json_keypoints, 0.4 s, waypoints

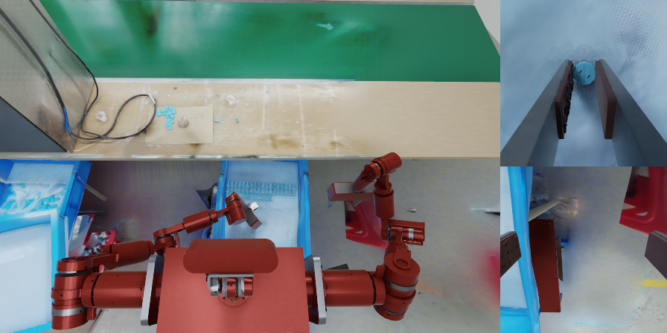R 315 -407 245, -3 -1 -100, 2 -100 1, 94. L 314 -59 42, 4 -28 -96, -79 -60 14, 16. Camera -19 -23 1315, 42 -2 -91, -1 -100 2
{"right": {"points": [317.7, -405.6, 365.2, 313.4, -349.8, 244.7, 315.9, -463.8, 245.8]}, "left": {"points": [309.5, -25.9, 157.4, 300.1, -69.8, 44.6, 328.2, -48.5, 39.6]}}

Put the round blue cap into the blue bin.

{"right": {"points": [317.9, -405.5, 365.1, 313.6, -349.7, 244.6, 316.0, -463.6, 245.6]}, "left": {"points": [309.3, -27.2, 153.1, 306.4, -66.3, 39.2, 322.3, -54.4, 36.5]}}
